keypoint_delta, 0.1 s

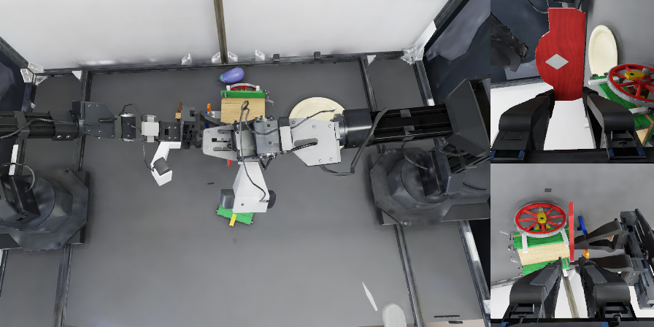R -28 587 235, -26 91 33, -97 -25 -6, 17. L -50 634 280, 97 25 6, -25 97 -4, 29. Camera 810, -1 95 31, 100 1 0

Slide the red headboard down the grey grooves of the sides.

R499510503508502499499501499 L500500500507472501493528499
